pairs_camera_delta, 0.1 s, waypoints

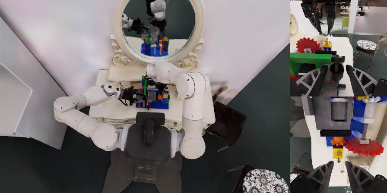R 133 -40 1202, 25 47 85, 6 -88 47, 26. L -13 11 1214, 93 21 31, -3 87 -49, 37. Camera 1242, 1 -47 -88

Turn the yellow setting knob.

R: position x=+1 y=+0 z=+0 rotation rx=+0.0 ry=+0.1 rz=+0.2 grip=+1 | L: position x=+1 y=+0 z=+0 rotation rx=+0.0 ry=-0.2 rz=+0.1 grip=+1
